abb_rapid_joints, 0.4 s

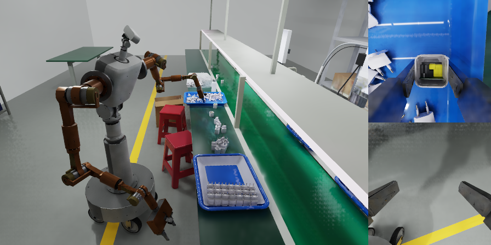R joints 115 -88 -68 -78 11 51 -7, 605 -443 -189, 49 -2 -87, -1 -100 1, 84. L joints 83 61 -129 -90 -39 75 1, 469 884 36, 35 10 -93, 28 -96 0, 34. Base. Head 48 45. Camera 914 -1173 857, -27 85 -45, 95 30 0
T_ROB_R: MoveAbsJ [114.8,-88.2,-68.5,-77.8,10.9,51.0,-7.1], vmax, fine, tool0;
T_ROB_R: g_MoveTo 83.8;
T_ROB_L: MoveAbsJ [83.0,61.1,-129.5,-90.0,-39.3,75.1,0.9], vmax, fine, tool0;
T_ROB_L: g_MoveTo 33.6;
Set_base [0.0,0.0,0.0];
Set_head [47.9,45.0];

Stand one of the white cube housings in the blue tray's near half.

T_ROB_L: MoveAbsJ [82.8,61.2,-129.4,-89.9,-38.9,75.0,0.9], vmax, fine, tool0;
T_ROB_L: g_MoveTo 48.6;
Set_base [-0.1,0.1,0.0];
Set_head [47.8,44.9];
